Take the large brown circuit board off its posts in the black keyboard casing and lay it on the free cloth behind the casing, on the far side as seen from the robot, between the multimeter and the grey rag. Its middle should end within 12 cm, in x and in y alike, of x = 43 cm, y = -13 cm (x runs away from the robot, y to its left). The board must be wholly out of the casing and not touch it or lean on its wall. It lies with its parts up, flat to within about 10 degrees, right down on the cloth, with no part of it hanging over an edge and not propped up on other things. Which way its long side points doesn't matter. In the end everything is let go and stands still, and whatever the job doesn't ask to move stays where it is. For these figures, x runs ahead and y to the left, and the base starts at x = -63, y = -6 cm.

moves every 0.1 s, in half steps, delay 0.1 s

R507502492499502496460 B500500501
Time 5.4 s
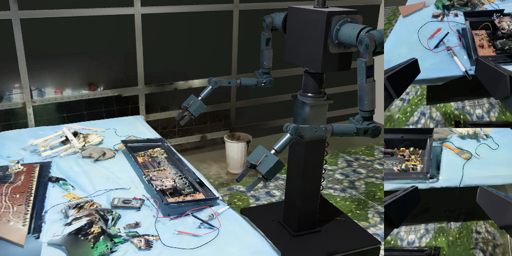C520 R480697800430568476464496593080e610652850 L548693606429566474467501594080e681653646 E500547

R515504488501506490460 L499496497
R531504471501512479466 L499496497
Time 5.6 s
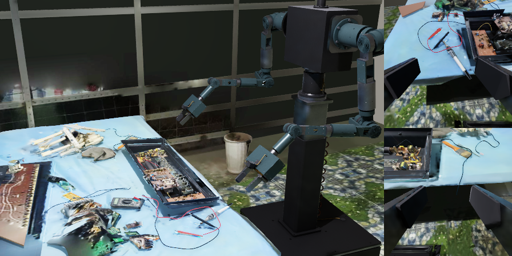C520 R482698800433571478466497594044e610653847 L548693606429566474467501594080e681653646 E500547

R545502456502518471482
R550500447500520468492
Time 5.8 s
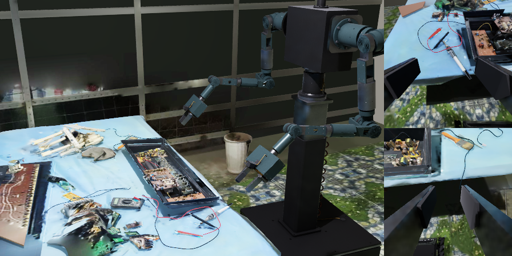C520 R487698796440578484473499596029e610653839 L548693606429566474467501594080e681653646 E500547

R551500446501520466500
R551500446501520466500
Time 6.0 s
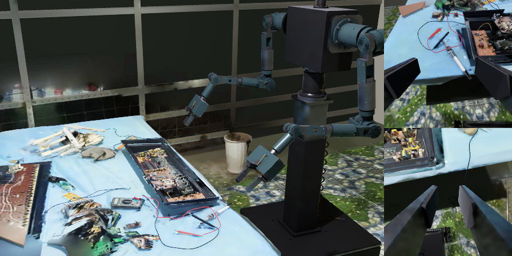C520 R494698790451587490483501598027e608651827 L548693606429566474467501594080e681653646 E500547

R549500443501520466500
R552502442502520465500
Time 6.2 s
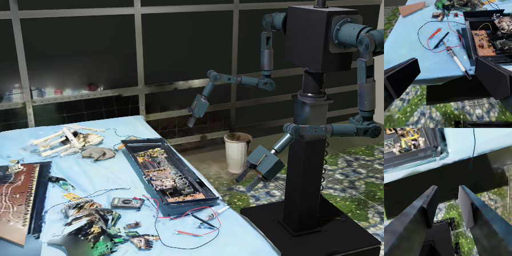C520 R498698786459591494489502599027e606650820 L548693606429566474467501594080e681653646 E500547

R552500442499520466500e457480453
R551500444499520466500e454482469
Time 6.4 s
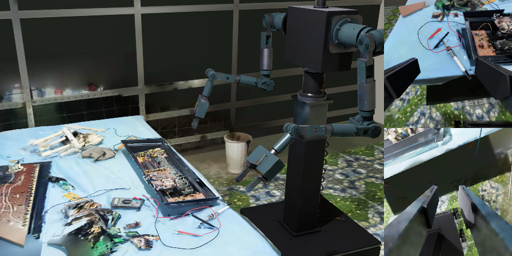C520 R504698779472596495497504600027e602648814 L548693606429566474467501594080e681653646 E500547

R549502451503518467500
R544500454502516471500
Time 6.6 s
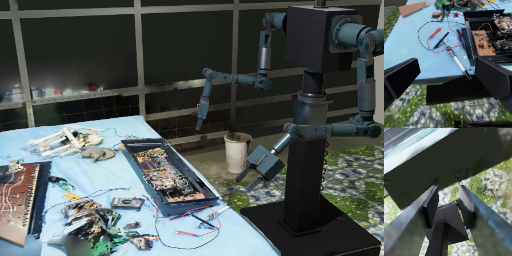C520 R510699774486599500507501600027e597645808 L548693606429566474467501594080e681653646 E500547

R538500456500514475500e462482481
R524500472501510484500e466494507
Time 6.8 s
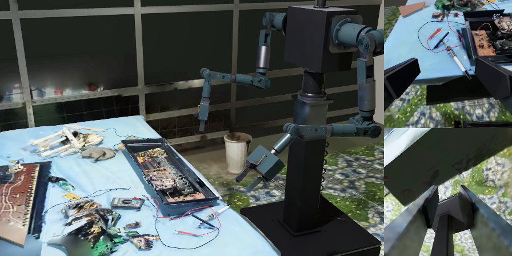C520 R515699769495600500512501599027e593643807 L548693605429566474467501594080e681653646 E500547

R510500491503504492500
R505502498
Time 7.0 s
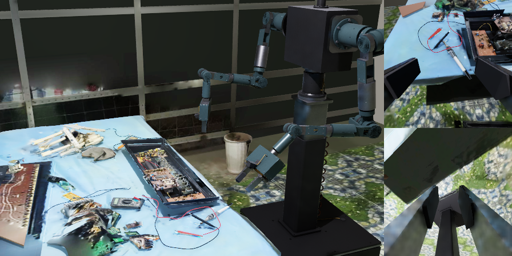C520 R515699769497600501514500599027e592643807 L548693605429566474467501594080e681653646 E500547

R503504499
hold
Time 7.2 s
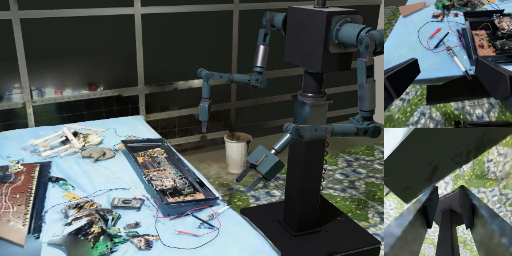C520 R515699769497600501513500599027e591643807 L548693605429566474466501594080e681653646 E500547

hold
B505500504
B510501509
B515501512
B518501515
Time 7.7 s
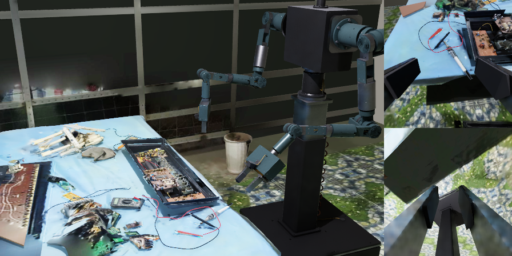C520 R514699767497600501513499599027e590643806 L548693604429566473466501594080e681653646 E500547

B519502516
B519502516
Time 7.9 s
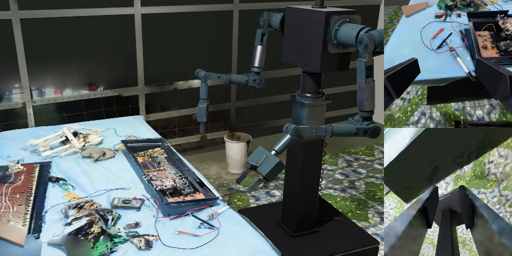C520 R511699763497600501511500599027e586643803 L548693601430566472464501593080e680653646 E500547

B519502516
B519502517
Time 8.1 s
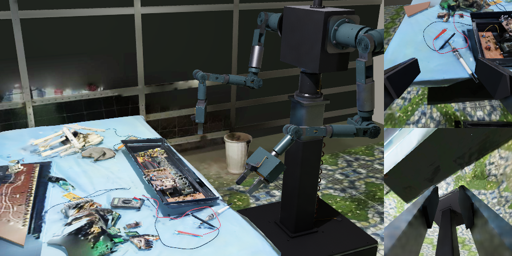C520 R508699760497600501509500600027e583643801 L548693598430566471462501593080e680653645 E500547

B519502517
B519503517
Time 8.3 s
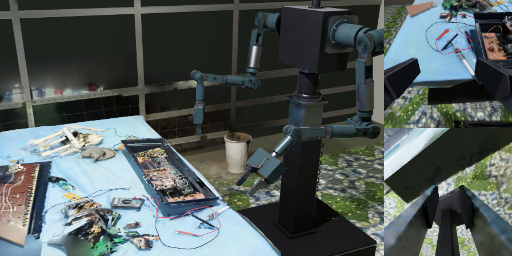C520 R506699757497600501508499600027e580643800 L549693596431566470461501592080e679653645 E500547

B519503516
B519503516
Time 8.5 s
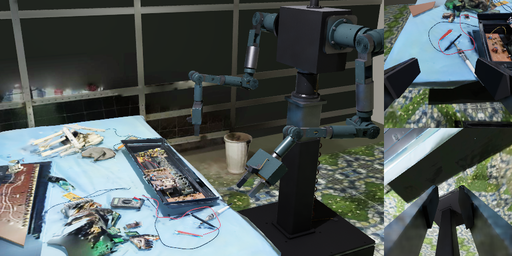C520 R504699754497600501506500600027e577643797 L549693593431566469460501592080e679653644 E500547

B519502517
B519502517
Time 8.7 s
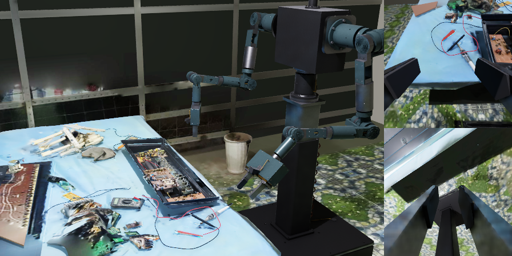C520 R502699751497600501505500600027e574643795 L549693591432566468458501591080e678653643 E500547

B519502517
B519503516
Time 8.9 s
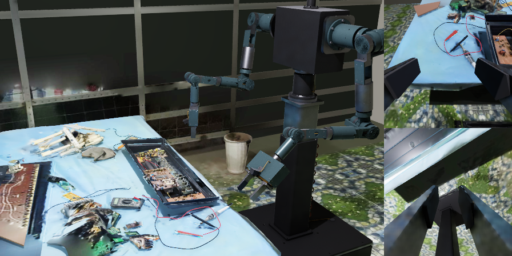C520 R499699747497600501503500600027e571643793 L550693588432566467457501590080e678653643 E500547

B519503516
B519503516
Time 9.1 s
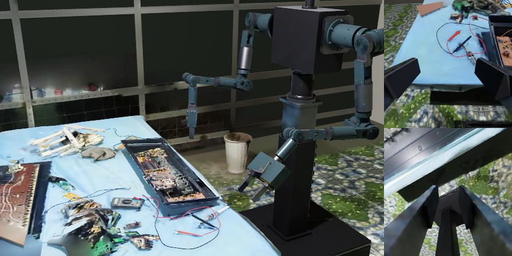C520 R497699743497600501501500600027e569643790 L550693585433566466455501589080e677653642 E500547

B519502516
B519502517
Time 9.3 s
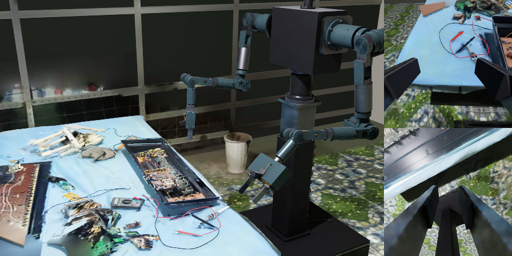C520 R495699740497600500500500600027e566643788 L550693582433566465454501589080e676653641 E500547

B519502517
B519502517
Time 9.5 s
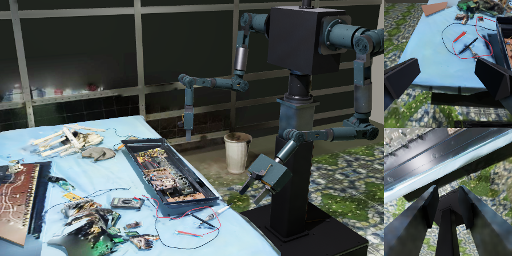C520 R493699736497600500498500600027e563643786 L551693580434566464453501588080e676653641 E500547

B519502516
B519503516
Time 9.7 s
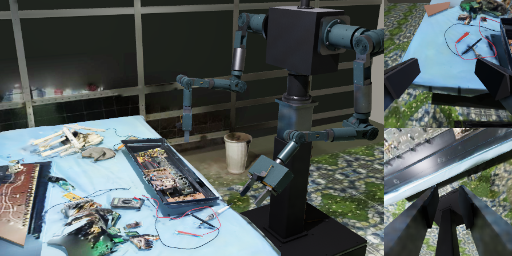C520 R491699733497600500496500600027e560643783 L551693577435566462451501587080e676653640 E500547

B519503516
B519503516
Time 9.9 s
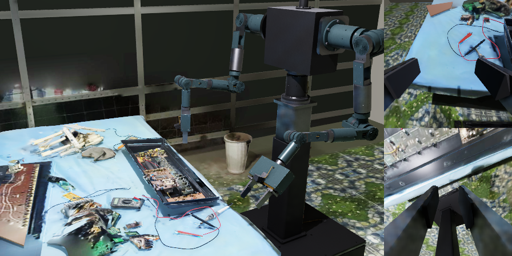C520 R489699729497600500495500600027e557643781 L552693575435566461450501586080e675653639 E500547

B519502517
B519502517
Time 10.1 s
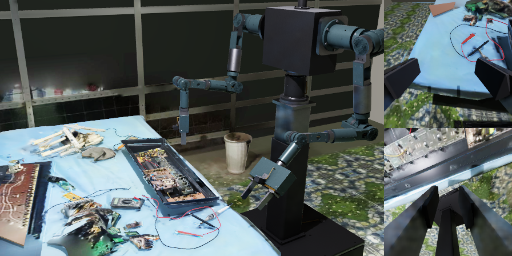C520 R487699725497600500493500600027e555643778 L552693572436566460448501586080e675653639 E500547

B519502517
B519502517
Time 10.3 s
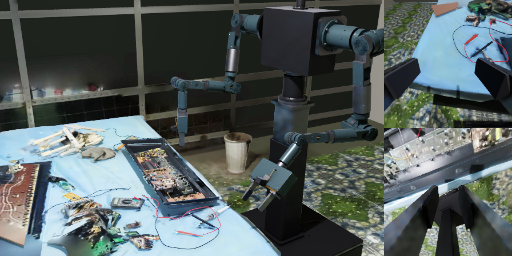C520 R486699722497600500492500600027e552643775 L553693569437566459447501585080e674653638 E500547

B519502516
B519502516
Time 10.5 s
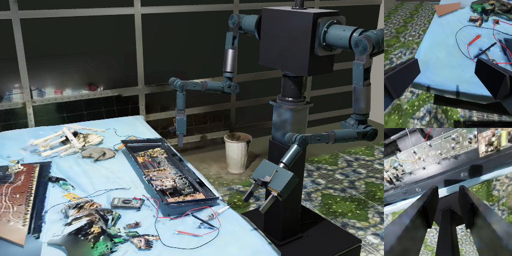C520 R484699718497600500490500599027e549643773 L554693567437566458446501584080e674653638 E500547

B519503516
B519503516
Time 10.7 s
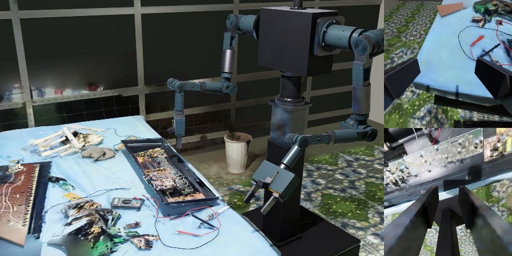C520 R482699714497600500488500599027e547643770 L555693564438566457444501583080e673653637 E500547

B519503517
B520502517
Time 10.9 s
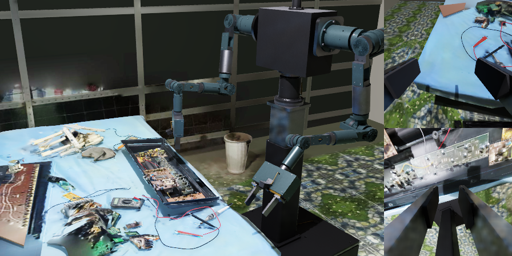C520 R480699709497600500486500599027e544643766 L556693561439566456443501582080e673653636 E500547

B520502517
B520502517
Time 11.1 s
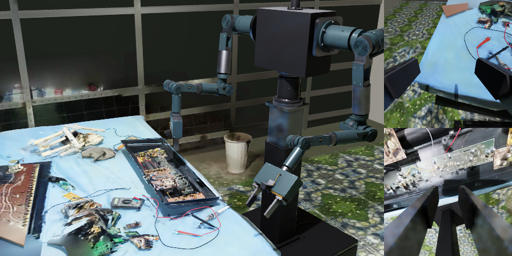C520 R479699706497600500485500599027e542643764 L556693559439566455442501581080e672653635 E500547

B519502516
B519502516
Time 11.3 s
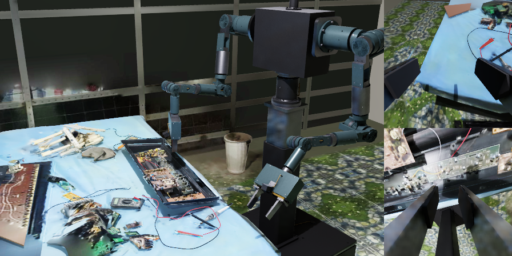C520 R477699702497600500483500599027e538643761 L557693556440566454440501580080e672653634 E500547

B519502516
B519502516
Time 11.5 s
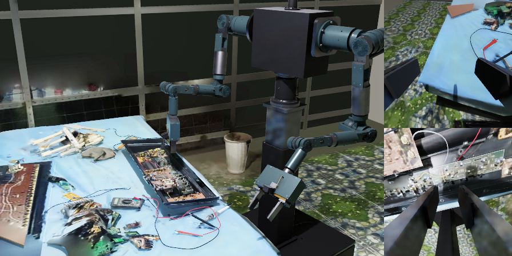C520 R475699698497600500482500598027e536643758 L558693553441566453439501579080e671653634 E500547

B519503517
B519503516
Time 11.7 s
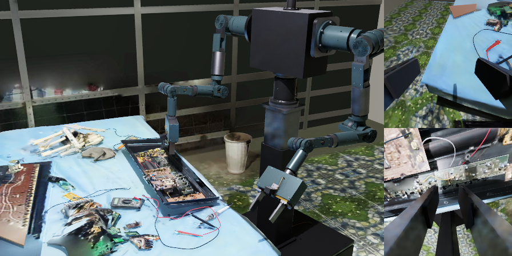C520 R474699695497600500481500598027e534643756 L559693551441566452438501578080e671653633 E500547

B519503516
B519502517
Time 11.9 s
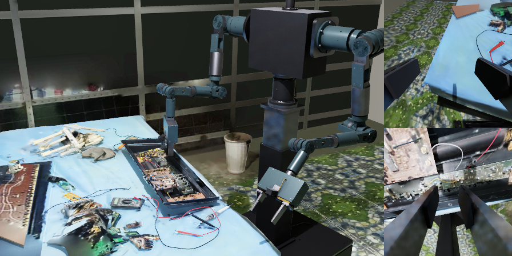C520 R473699691497600500479500598027e532643753 L560693549442566452437501577080e671653632 E500547

B520502517
B520502517
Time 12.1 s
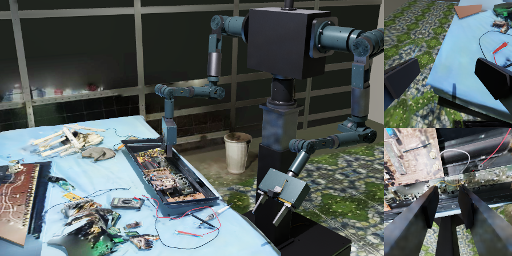C520 R471699686497600500477500597027e529643749 L561693545443566450435501576080e670653632 E500547

B520502517
B519502516
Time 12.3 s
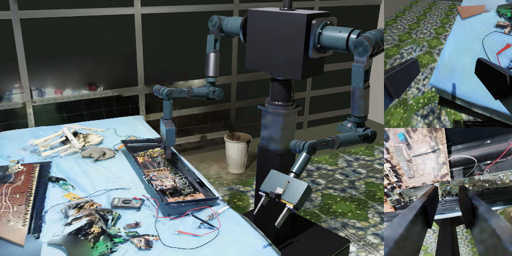C520 R470699682497600500475500597027e527643746 L562693543444566449434501575080e670653631 E500547

B519502516
B519502516
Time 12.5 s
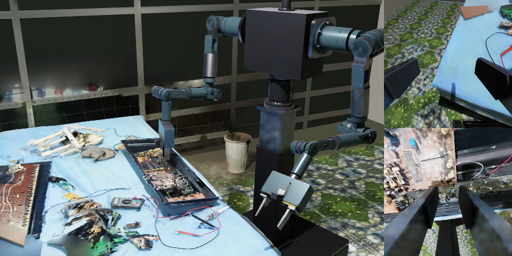C520 R469699679497600500474500597027e525643744 L563693541445566449433501574080e670653630 E500547

B519502516
B519502517
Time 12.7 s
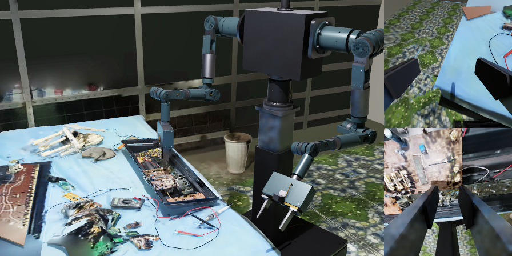C520 R468699674497600500472500596027e523643740 L564693538446566448431501573080e669653629 E500547

B519502517
B519502517
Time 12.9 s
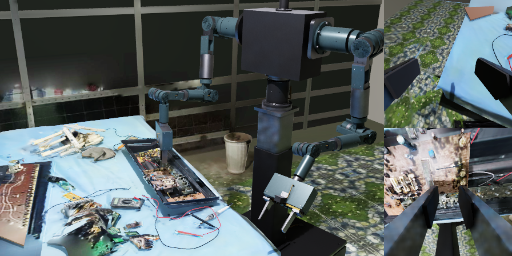C520 R467699670497600500471500596027e521643737 L565693536447566447430501572080e669653629 E500547

B520502516
B520502516
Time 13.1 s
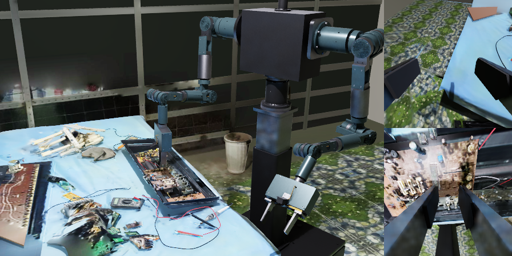C520 R466699667497600500470500595027e519643734 L566693534447566446429501571080e669653628 E500547

B515502512
B510502507
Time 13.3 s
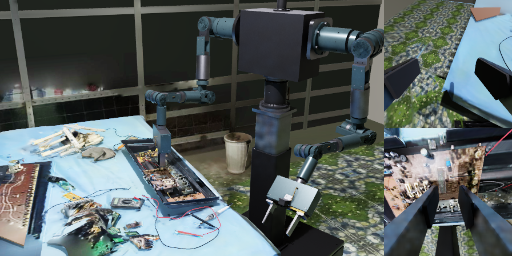C520 R465699663497600499468500595027e517643732 L567693531448566445428501570080e669653627 E500547

B505501504
hold
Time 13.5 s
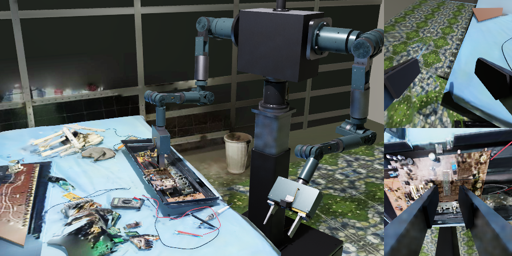C520 R465699662497600499468500595027e516643730 L568693530448566445428501569080e668653627 E500547

hold
hold
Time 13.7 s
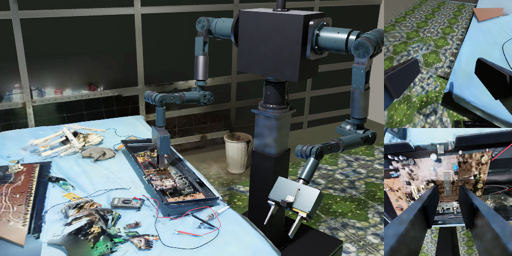C520 R465699662497600499467500595027e516643730 L568693530448566445428501569080e668653627 E500547

hold
R503512500500498500500
R507526502500496500500
R507544502500494500500
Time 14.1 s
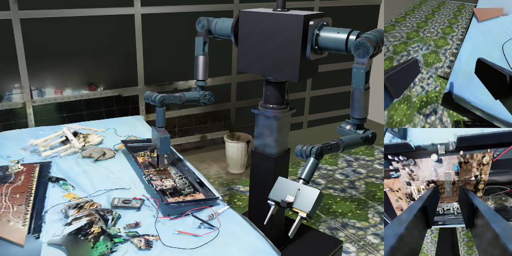C520 R466702661497600499466500594026e517643731 L568693530448566445428501569080e668653627 E500547

R506558500501492499500e476510526
R503546503e468508525
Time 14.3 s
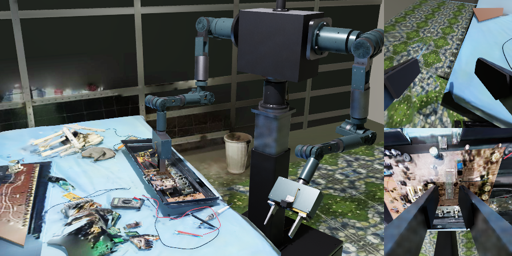C520 R467708661498600499463500593026e515644733 L568693530448566445428501569080e668653627 E500547

R494528506
R499512501
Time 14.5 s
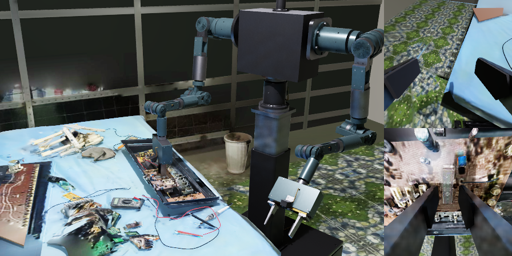C520 R466711662497600500463499593026e513644734 L568693530448566445428501569080e668653627 E500547

hold
hold
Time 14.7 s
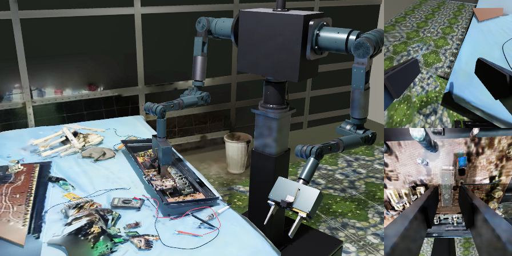C520 R466711662498600500463499593026e513644734 L568693530448566445428501569080e668653627 E500547

hold
R499502499
R500504497497502500500
R500506497
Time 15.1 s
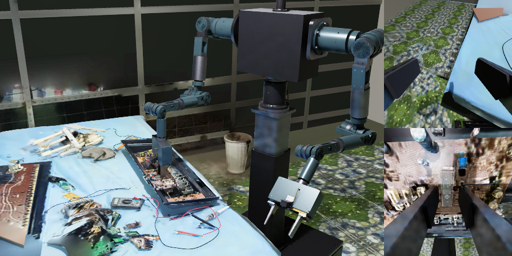C520 R466711661497600499463500593026e513645734 L568693530448566445428501569080e668653627 E500547

R500508500
R500506500e480502511
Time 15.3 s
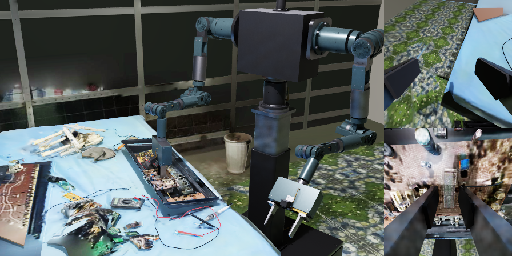C520 R467712661498600498463501593026e512645735 L568693530448566445428501569080e668653627 E500547

R500506500e479502512
R496508501
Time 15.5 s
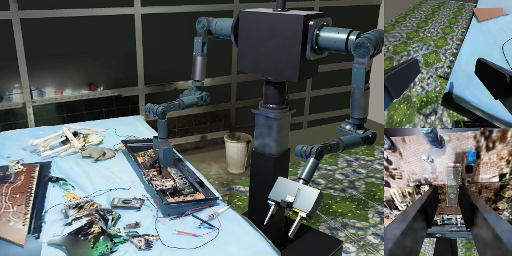C520 R467712661498600498463501593026e511645736 L568693530448566445428501569080e668653627 E500547

R499508501
R499508501
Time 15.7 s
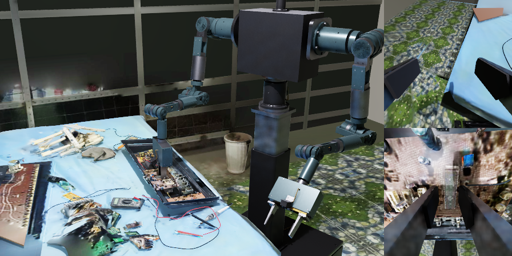C520 R467713661498600498464501593026e511645736 L568693530448566445428501569080e668653627 E500547

R500500500
R500500500
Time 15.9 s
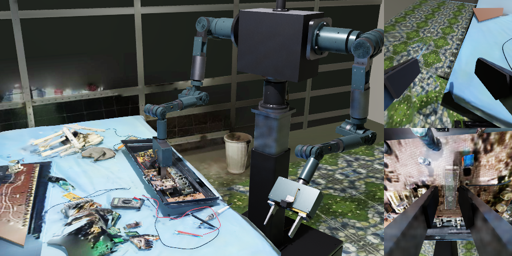C520 R466713661498600498464501593026e511645736 L568693530448566445428501569080e668653627 E500547

hold
hold
R500502500500500500473
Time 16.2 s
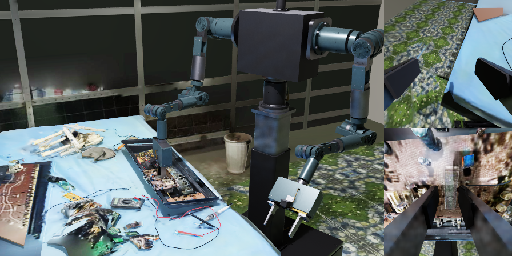C520 R466713661498600498464501593020e511645736 L568693530448566445428501569080e668653627 E500547

R500502500500500500473
R500500500500500500487
